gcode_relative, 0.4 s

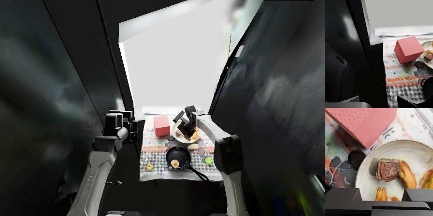R 473 -92 48, 22 29 -93, 80 -59 1, 20. L 336 244 247, 75 -2 -66, -3 -100 -1, 74. Camera -47 64 853, 70 1 -72, 2 -100 0

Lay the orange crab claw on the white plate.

T1 G91 G1 X0.2 Y0.3 Z-10.5 A-0.3 B1.0 C0.0 S14.1
